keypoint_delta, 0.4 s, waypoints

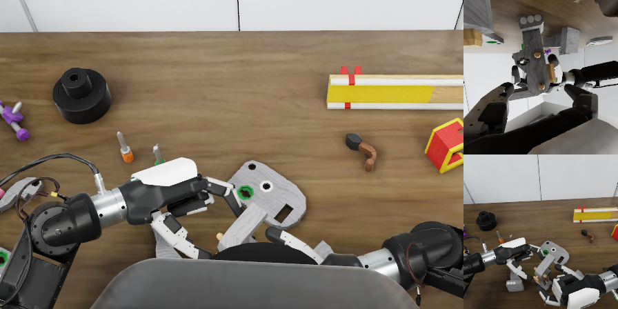R -18 760 303, -73 26 63, -67 -8 -74, 74, tips -5 91 187, -5 184 182, -14 122 115, -33 124 111, -52 127 109. L -61 792 359, 71 49 -51, 65 -18 74, 59, tips 9 101 184, 8 179 179, 17 123 114, 36 124 110, 55 127 108. Camera 864, -5 85 52, 100 6 0

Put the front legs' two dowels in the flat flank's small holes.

R492503503497500496503499503t500500500 L500500500506498507494502494t500501500i500499500
